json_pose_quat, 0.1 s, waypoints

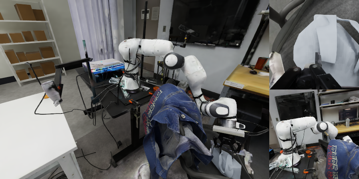R -179 746 -156, 38 40 -83, 24 -91 -33, 52. Camera 512 746 529, -51 -70 -49, -81 59 0
{"arm": {"position": [-0.179, 0.746, -0.156], "rotation": [0.190, -0.954, -0.083, -0.217], "gripper": 0.052}}

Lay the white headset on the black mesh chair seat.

{"arm": {"position": [-0.174, 0.747, -0.165], "rotation": [0.191, -0.956, -0.067, -0.213], "gripper": 0.088}}
